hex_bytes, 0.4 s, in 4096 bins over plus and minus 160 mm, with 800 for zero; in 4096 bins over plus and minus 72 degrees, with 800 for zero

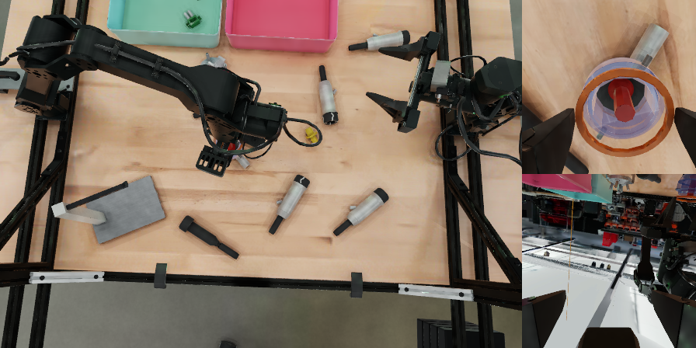R 221 693 328, -96 1 27, -27 14 -95, 80. L -65 813 235, 0 100 1, -35 0 -94, 63. Camera 884, 0 98 20, 100 0 0

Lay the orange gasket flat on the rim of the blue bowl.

8008008008008008000007F68198267FF8247F2B8D
